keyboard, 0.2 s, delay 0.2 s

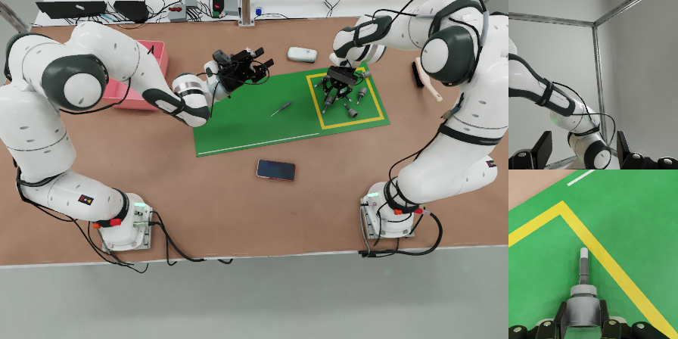R 359 989 666, -22 89 -39, -89 -3 45, 33. L 46 653 600, 82 -54 18, -53 -84 -11, 64. Camera 1018, 1 95 31, 100 -1 0

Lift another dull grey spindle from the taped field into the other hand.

R> z19 L> x1
